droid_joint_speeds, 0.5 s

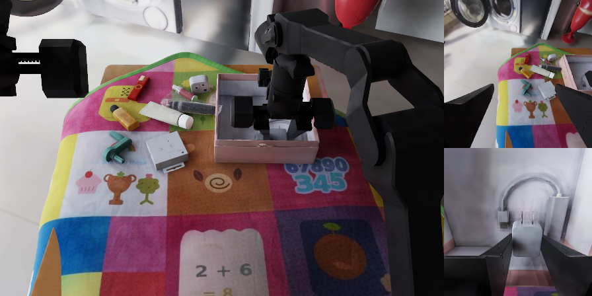R joints 12 132 109 -67 0 16, 437 -138 38, 1 0 -100, -6 -100 0, 31. L joints -1 71 73 -43 1 1, 355 219 279, 75 -4 -66, -5 -100 0, 86. Camera -18 -5 572, 63 -3 -78, -5 -100 0

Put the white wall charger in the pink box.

[0.00, 0.00, -0.08, 0.08, 0.00, 0.02, 0.46, 0.00, 0.00, 0.00, 0.00, 0.00, 0.00, 0.00]
